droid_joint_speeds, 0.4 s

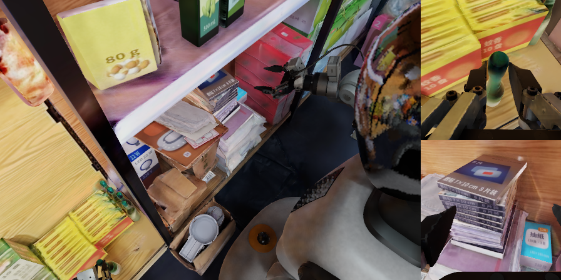R joints -96 61 71 135 39 -34 -25, 419 -325 455, 92 28 -28, 29 -96 1, 92. L joints 91 -16 -29 -95 -58 6 18, 443 415 186, 66 -34 -67, -46 -89 0, 21. Camera 107 274 1118, 35 -39 -85, -75 -67 0

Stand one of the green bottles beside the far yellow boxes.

[0.00, 0.00, 0.00, 0.00, 0.00, 0.00, 0.00, 0.00, -0.11, -0.06, 0.10, 0.06, 0.06, -0.01, 0.03, 1.00]
